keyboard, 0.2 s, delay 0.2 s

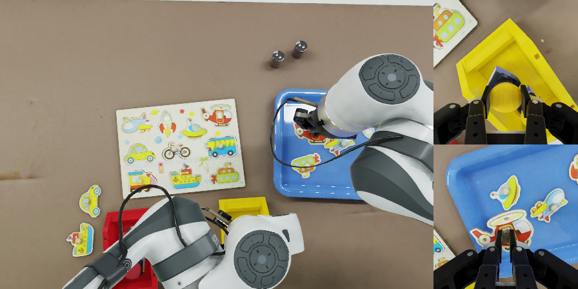R 222 761 137, 0 100 0, 95 0 -31, 12. L 60 781 -82, 1 100 -1, 82 -1 -57, 40. Camera 867, 1 99 14, 100 -1 0

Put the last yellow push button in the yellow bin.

R> x12 L> f6 x40
